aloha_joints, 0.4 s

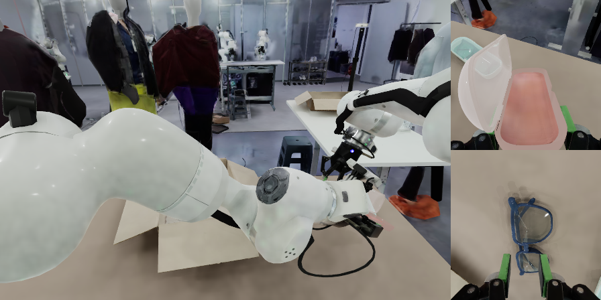R joints -7 35 3 -82 24 102 9, 662 -359 51, -17 45 -88, -39 -85 -36, 34. L joints -61 35 -1 -100 1 193 3, 391 -344 128, 38 -75 -54, -89 -46 0, 58. Camera -103 -29 558, 90 4 -43, 3 -100 -3
[-1.072, 0.611, -0.017, -1.750, 0.011, 3.364, 0.047, 0.70, -0.131, 0.614, 0.052, -1.426, 0.425, 1.788, 0.162, 0.41]

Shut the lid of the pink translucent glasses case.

[-1.072, 0.611, -0.017, -1.750, 0.011, 3.364, 0.047, 0.22, -0.121, 0.489, 0.029, -1.528, 0.412, 1.778, 0.269, 0.90]
